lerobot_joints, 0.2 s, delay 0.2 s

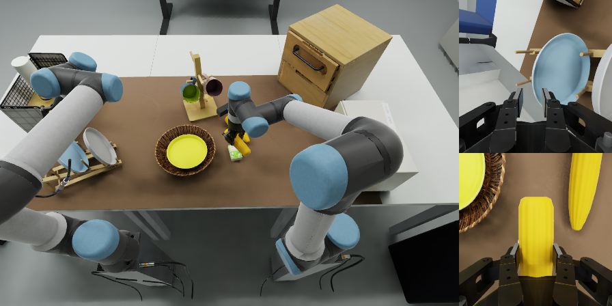R joints -158 -79 112 -123 -90 -13, 423 -77 124, -1 0 -100, 57 -82 0, 39. L joints -191 -95 106 -73 -58 -45, 383 579 288, -28 60 -75, 32 -67 -67, 26. Camera -193 -9 1022, 52 -3 -85, -4 -100 1
{"right_j1.pos": -158.4, "right_j2.pos": -79.0, "right_j3.pos": 112.5, "right_j4.pos": -123.3, "right_j5.pos": -90.1, "right_j6.pos": -13.0, "right_grip.pos": 46, "left_j1.pos": -191.5, "left_j2.pos": -95.3, "left_j3.pos": 106.2, "left_j4.pos": -72.6, "left_j5.pos": -57.7, "left_j6.pos": -45.5, "left_grip.pos": 30}

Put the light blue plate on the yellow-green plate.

{"right_j1.pos": -158.4, "right_j2.pos": -79.0, "right_j3.pos": 112.5, "right_j4.pos": -123.3, "right_j5.pos": -90.1, "right_j6.pos": -13.0, "right_grip.pos": 0, "left_j1.pos": -189.0, "left_j2.pos": -95.7, "left_j3.pos": 111.0, "left_j4.pos": -78.4, "left_j5.pos": -56.6, "left_j6.pos": -42.7, "left_grip.pos": 30}
